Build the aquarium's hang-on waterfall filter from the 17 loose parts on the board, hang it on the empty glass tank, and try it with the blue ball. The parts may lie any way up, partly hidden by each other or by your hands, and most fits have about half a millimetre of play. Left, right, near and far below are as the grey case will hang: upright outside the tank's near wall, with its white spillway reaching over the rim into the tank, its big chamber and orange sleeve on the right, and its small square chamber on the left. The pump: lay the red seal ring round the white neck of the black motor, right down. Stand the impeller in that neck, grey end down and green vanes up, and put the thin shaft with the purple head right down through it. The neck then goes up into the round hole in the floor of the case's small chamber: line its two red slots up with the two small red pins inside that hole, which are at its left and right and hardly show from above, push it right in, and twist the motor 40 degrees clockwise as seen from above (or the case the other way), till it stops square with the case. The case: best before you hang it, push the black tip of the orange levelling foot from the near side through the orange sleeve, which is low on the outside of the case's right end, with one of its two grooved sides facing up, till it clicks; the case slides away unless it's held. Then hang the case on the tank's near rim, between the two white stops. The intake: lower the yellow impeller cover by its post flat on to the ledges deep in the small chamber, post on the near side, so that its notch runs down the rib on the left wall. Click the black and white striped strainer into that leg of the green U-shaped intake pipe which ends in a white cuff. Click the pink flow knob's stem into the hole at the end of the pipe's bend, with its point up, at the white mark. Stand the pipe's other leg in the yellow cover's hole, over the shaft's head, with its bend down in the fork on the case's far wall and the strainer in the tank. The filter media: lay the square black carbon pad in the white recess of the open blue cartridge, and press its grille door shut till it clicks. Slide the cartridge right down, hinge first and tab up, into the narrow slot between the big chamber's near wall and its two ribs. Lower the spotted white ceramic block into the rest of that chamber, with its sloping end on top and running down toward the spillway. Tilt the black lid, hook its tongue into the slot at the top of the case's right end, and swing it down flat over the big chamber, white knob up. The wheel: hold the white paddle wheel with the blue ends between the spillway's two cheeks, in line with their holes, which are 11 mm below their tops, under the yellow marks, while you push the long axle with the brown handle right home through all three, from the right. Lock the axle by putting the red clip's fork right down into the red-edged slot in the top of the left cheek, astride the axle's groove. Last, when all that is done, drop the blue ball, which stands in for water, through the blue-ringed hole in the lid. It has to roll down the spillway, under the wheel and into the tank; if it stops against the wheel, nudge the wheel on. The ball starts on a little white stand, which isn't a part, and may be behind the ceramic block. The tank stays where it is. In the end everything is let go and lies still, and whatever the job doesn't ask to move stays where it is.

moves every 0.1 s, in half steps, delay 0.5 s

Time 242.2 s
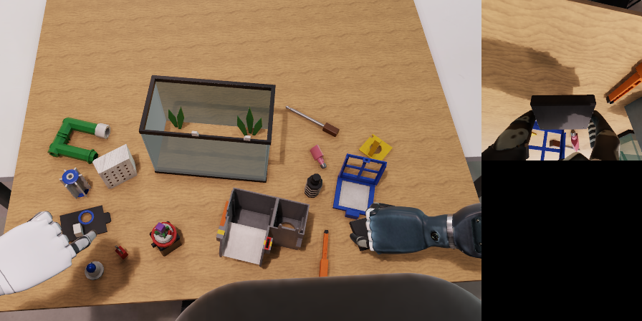C562 R561703322488587548402499478056e627624279 L437664303512584554587465535045e378604226

R492500536500520502490
R490498539502520500490
R488500525500512500490
R489508515500506502490
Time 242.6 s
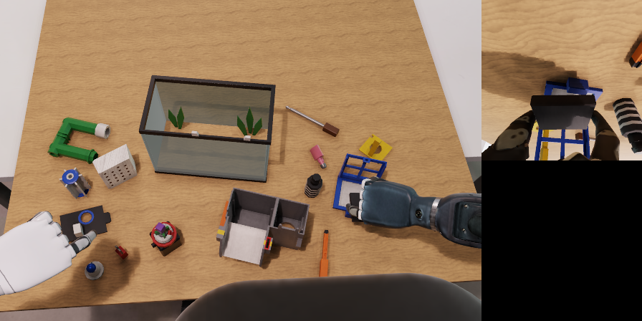C562 R561703334502587550400500503056e624626283 L437664303512584554587465535045e378604226

R493514514500506502490
R495516512500506500490
R496518506500506500490
R494516506
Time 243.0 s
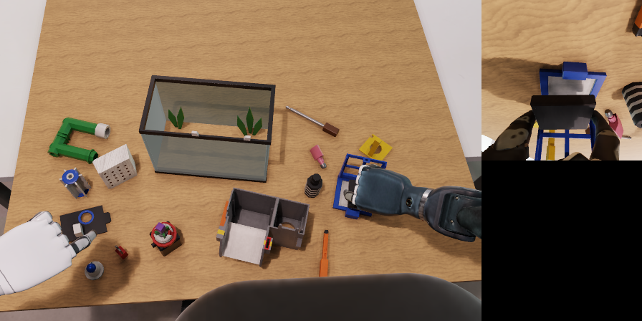C562 R561704340508587549401500516056e622628285 L437664303512584554587465535045e378604226

R496518506498504500490
R496516508498506500490
R494510506
R494506502
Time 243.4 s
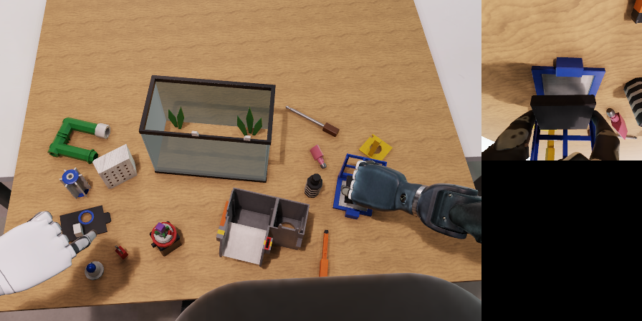C562 R560705343510586549402500520056e620630287 L437664303512584554587465535045e378604226

R496502502
hold
R496500502
R496500502
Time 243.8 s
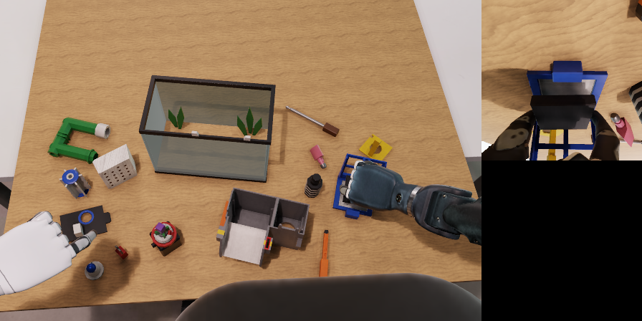C562 R560708343513587548403501524056e619632288 L437664303512584554587465535045e378604226

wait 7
R500506500502498502490
R500512496
R500512494
R498510496
R498510500
R498510500
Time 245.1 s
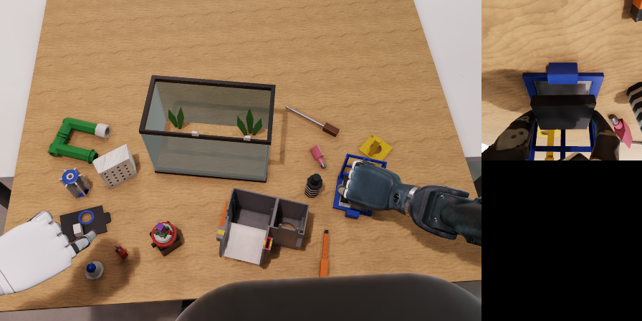C562 R559709344512587548403500524056e619633288 L437664303512584554587465535045e378604226

R498510498
R498508498
R498504498e502510494
Re504508494
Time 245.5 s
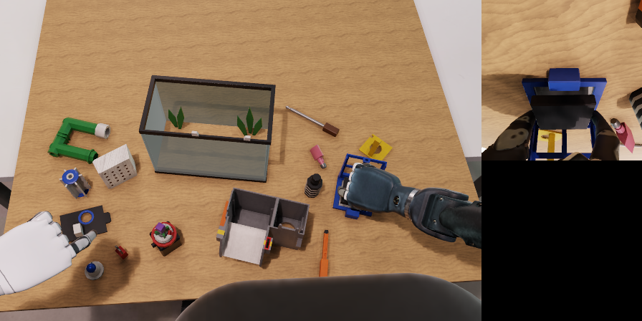C562 R559710344512587548403500524056e619634288 L437664303512584554587465535045e378604226

R502504496
R504506494
R502504496
R502502496
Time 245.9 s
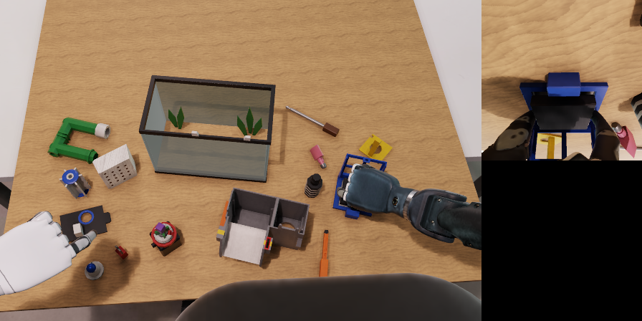C562 R559712344511587549403499524056e618635288 L437664303512584554587465535045e378604226

hold
hold
hold
hold
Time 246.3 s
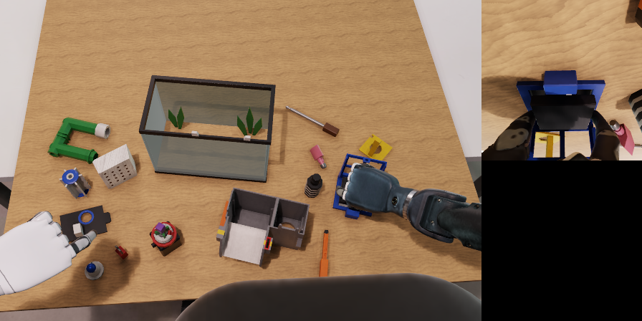C562 R559712344511586549403498524056e619636288 L437664303512584554587465535045e378604226

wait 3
R500502500500498498490
R500504502
R500506500
R500506502
R500508502
R500500500
R500500500
hold
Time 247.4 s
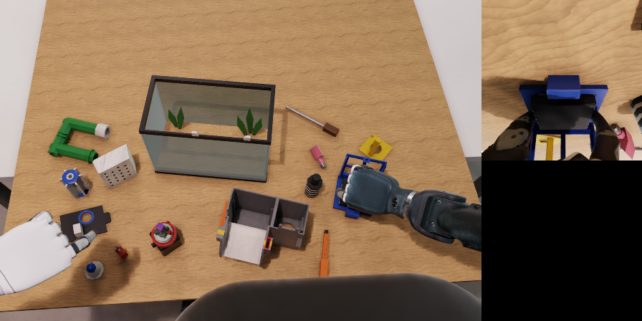C562 R559712344511586549403500523056e619636288 L437664303512584554587465535045e378604226

hold
R498500500
R496500500
R496502500
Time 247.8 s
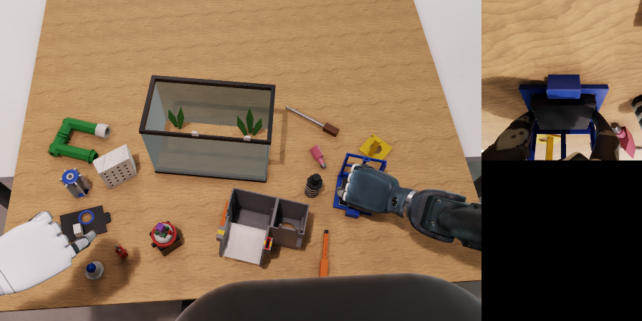C562 R559712344511586550403500523056e618636288 L437664303512584554587465535045e378604226

R498504500
R496506500
R496508500
R500500500
R500500500
hold
hold
R500500500500500500525
R500502500500500500525
R500502500500500500517
R502502500500500500505
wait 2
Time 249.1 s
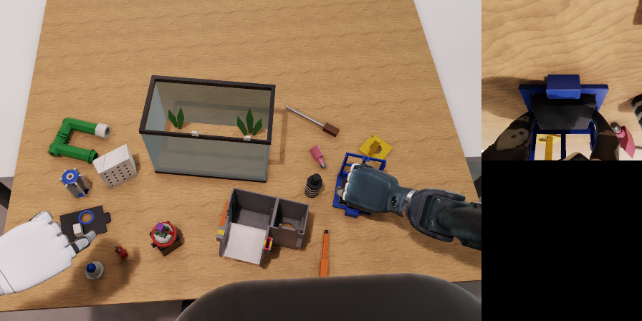C562 R559712344511586550403500523056e618636288 L437664303512584554587465535045e378604226

hold
hold
hold
hold
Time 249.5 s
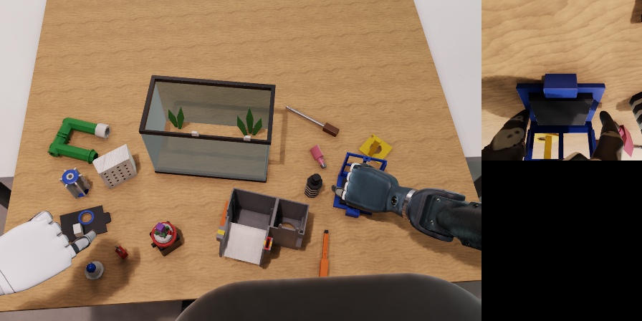C562 R559712345511586550403499523072e619635288 L437664303512584554587465535045e378604226

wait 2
R502460498
R502420498498504500500
R503390510492514504491
R500378528488522505491
R500400534486524505485
R496424534484524507488
R496448532482526507485
R496460530482526505488
R490470525480524507484
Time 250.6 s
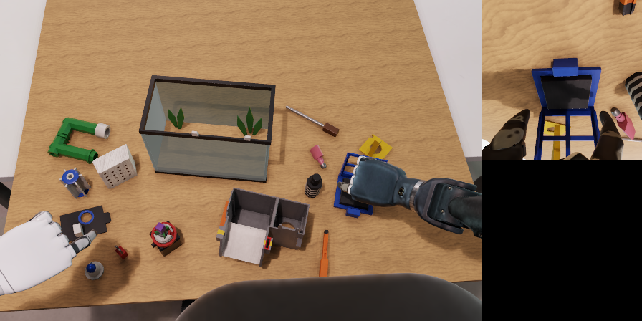C562 R561702343514591540405502531070e620629287 L437664303512584554587465535046e378604226

R489476523480524507488e477502521
R490484525480526507485e475506522
R491492521477526509489
R493496520476526507486
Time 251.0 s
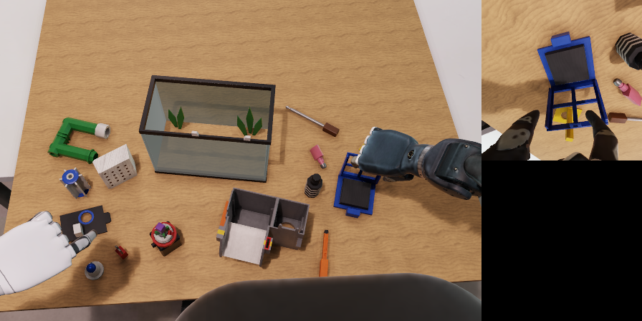C562 R562691347517596521413505549047e618621289 L437664303512584554587465535046e378604226

R491496521476526507490
R489494523478524507494
R489496523478524507500
R487498521478526507496
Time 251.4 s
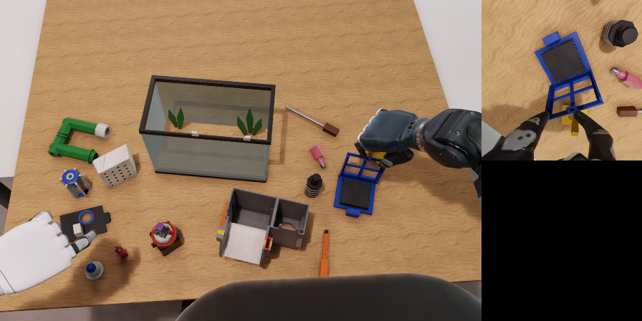C562 R562688351514599501424511564024e614621293 L437664303512584554587465535046e378604226

R487500521478526507500
R487500519480522507500
R487500519480522507500
R485500513486516505500
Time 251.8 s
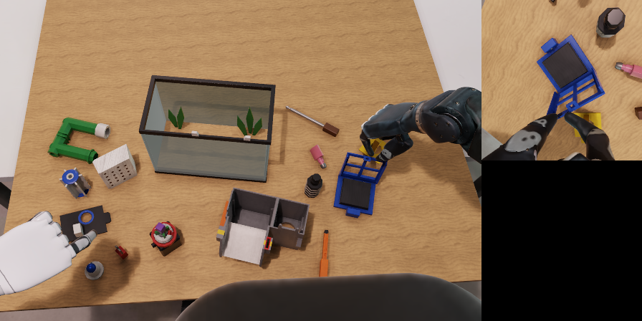C562 R564689353509597479438522575005e609622297 L437664303512584554587465535046e378604226

R485500513486514505500
R487500513482518507500
R487502515486516505500
R481500509494506504500
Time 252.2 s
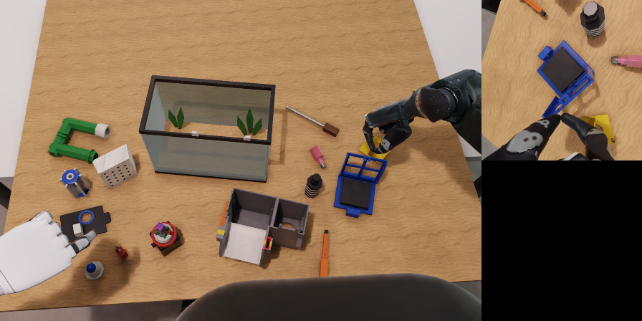C562 R565691357499592462452533581000e602625302 L437664303512584554587465535046e378604226

R482496503
R488494501
R492494502
R492494500
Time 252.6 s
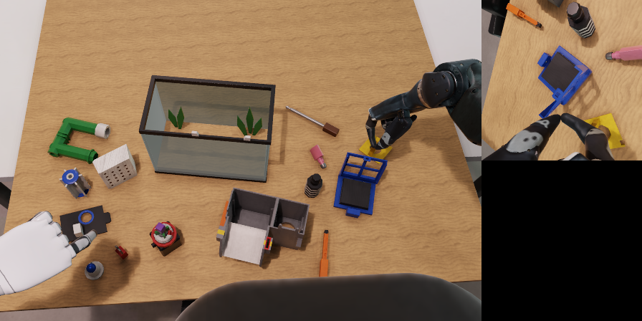C562 R565691359491587451462542582000e596627305 L437664303512584554587465535046e378604226

R490492499
R492492502
R492492502
R492494502
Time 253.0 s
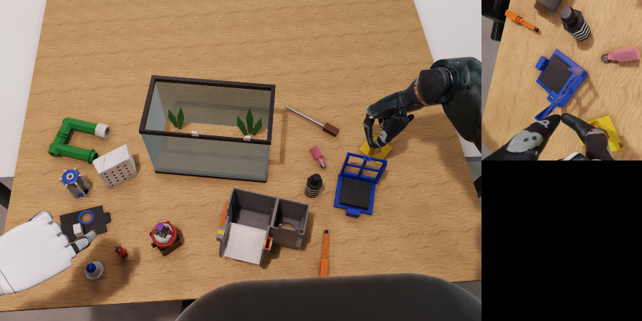C562 R564692360489586450463543582000e593629306 L437664303512584554587465535046e378604226

R492494502
R492492502
R492492502
R494492502
R494492502
R494494502
R492494502
R492492502
R492492502
R492492502
R492494502
R492494502
R496496500
R496496500
R496496502
R494496502
R494496500
R494496500
R496496500
R496496502
R496494502
R494520500
R492544500
R489532481
R488512461498500500500
R495496454
R503490454
R503498454
R501510452
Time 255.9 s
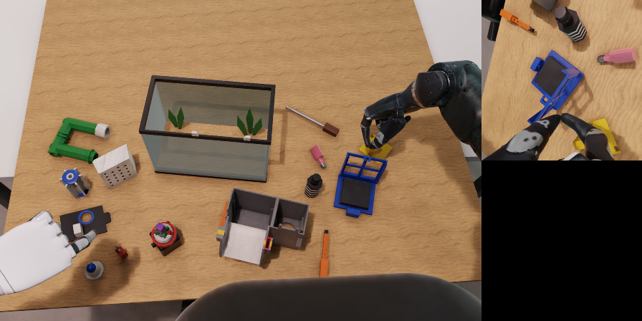C562 R562695359488586450462542582000e593630306 L437664303512584554587465535046e378604226

R499520454
R497524454
R498526462
R500526470
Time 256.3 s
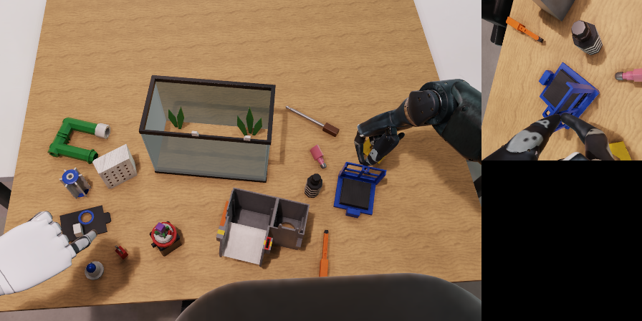C562 R560696351489586450462543582000e600629302 L437664303512584554587465535046e378604226

R501524478
R501516486e502492498
R500512492e500490502
R498506498
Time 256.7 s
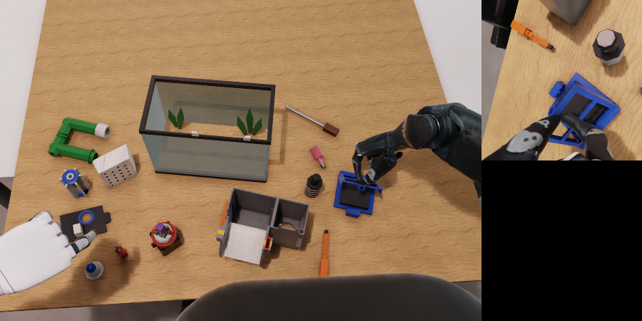C562 R558700342489586450462543582000e606629299 L437664303512584554587465535046e378604226

R492502502
R494508496
R494510494
R494512494
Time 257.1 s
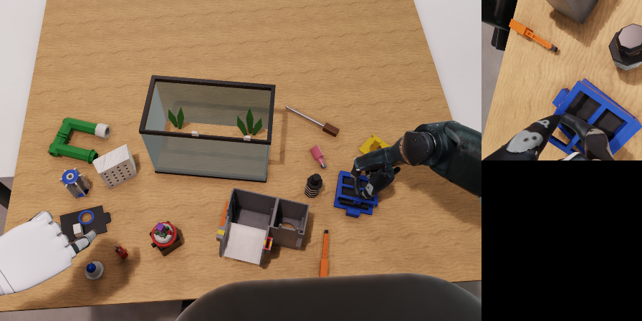C562 R559705338489585449463544582000e608631297 L437664303512584554587465535046e378604226

R496510496e494490506
R496504498e494488506
R496494504
R492490507
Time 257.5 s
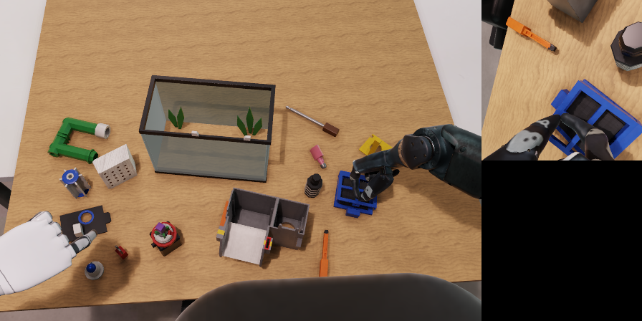C562 R558706337489586450462543582000e608631297 L437664303512584554587465535046e378604226

R494494504
R494494504
R494496504
R494496504
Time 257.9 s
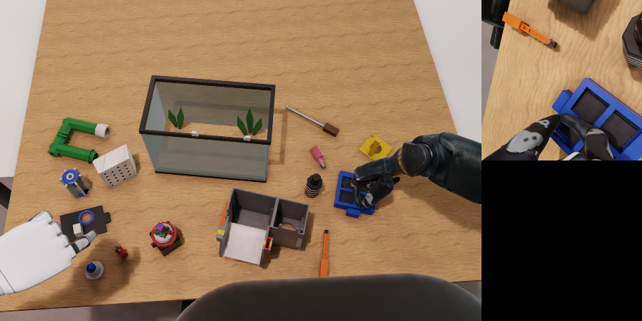C562 R559709336489585449464545582000e608631297 L437664303512584554587465535046e378604226

R494494502
R494494502
R494496504
R496496504
R496494504
R494494504
R494496504
R496496504
R494496504
R494496502
R494496502
R496494504
R496496504
R496496504
R496496502
R494494502
R496496504
R496494504
R496500504
R496504504
R494506502
R494508502
R496510500
R496510500e492494507
R494512500e490492507
R496510502
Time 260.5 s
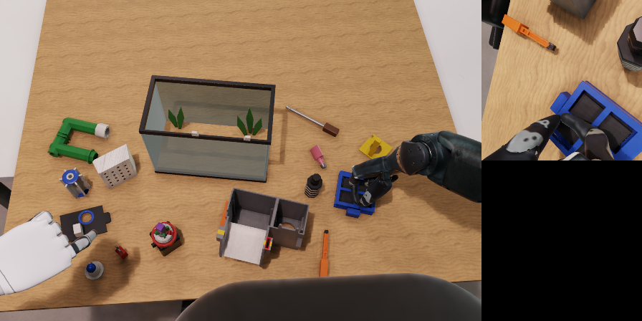C562 R558709336489586449463544582000e608631298 L437664303512584554587465535046e378604226

R500500500500500500500
R500500500
hold
hold
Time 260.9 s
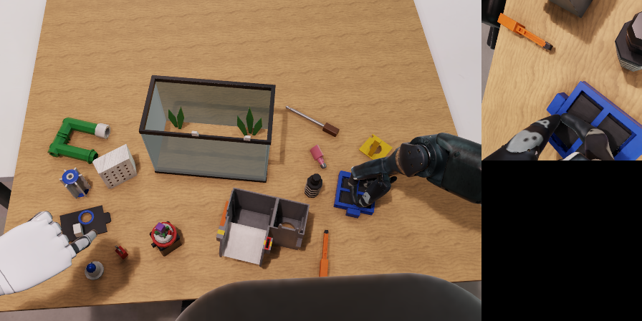C562 R558711336488586450463543582000e607631298 L437664303512584554587465535046e378604226

R502506498
R502510498
R502514498
R502516498
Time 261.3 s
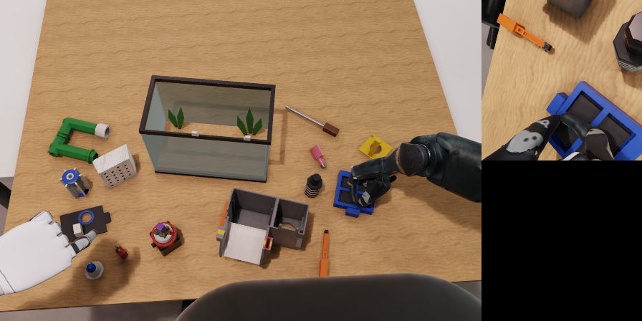C562 R558711336488586450463543582000e607630298 L437664303512584554587465535046e378604226

R500518496
R500500500
hold
hold
hold
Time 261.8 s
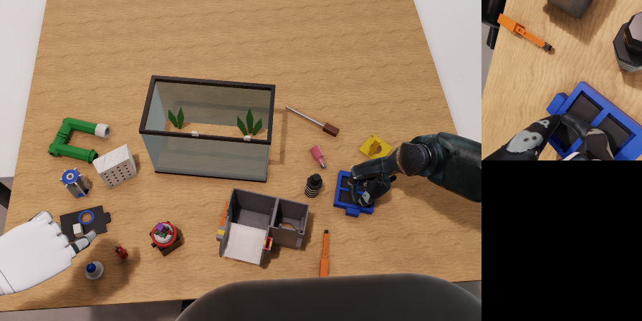C562 R558711337487585450462543582000e607630298 L437664303512584554587465535046e378604226

R500480500500500500514 L527504510500506504496
R502458498500500500506 L555510517502512508500
R504444500 L579508521506518508500
R502452506 L561506514504514504500
R508450498510504505514 L561506514504514504494
R511446487513504509514 L565508520504516508494
R521440481513506511508e548444461 L581508521504520508500
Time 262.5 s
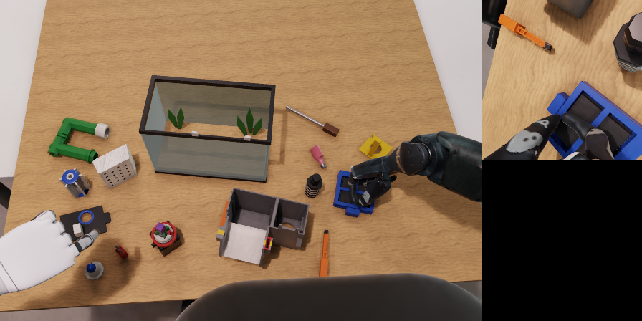C562 R558710336488585449463544582002e607629298 L439665304510584553588467534046e378605228

R523454489510506507500e532450472 L559504516504514506500
R523450491514504505521 L559506514504514506493e516528559
R517442487517506509521 L565508520504514508493e524534570
R522442475515506511512 L579516517502518508500
